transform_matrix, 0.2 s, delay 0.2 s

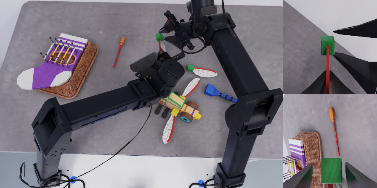R 486 -82 210, 37 64 -67, -28 -62 -74, 37. L 415 -74 206, 95 -6 -31, 15 -78 61, 3. Camera -12 -14 824, 39 1 -92, 3 -100 0
right matrix: 0.887 -0.276 0.372 0.486 -0.460 -0.618 0.638 -0.082 0.054 -0.737 -0.674 0.210; gripper: 0.037
left matrix: 0.280 0.151 0.948 0.415 0.628 -0.776 -0.062 -0.074 0.726 0.613 -0.312 0.206; gripper: 0.003

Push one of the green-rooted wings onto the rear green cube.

right matrix: 0.890 -0.277 0.362 0.476 -0.453 -0.618 0.643 -0.098 0.046 -0.736 -0.675 0.225; gripper: 0.038
left matrix: 0.300 0.126 0.946 0.408 0.607 -0.790 -0.087 -0.069 0.736 0.600 -0.313 0.209; gripper: 0.000
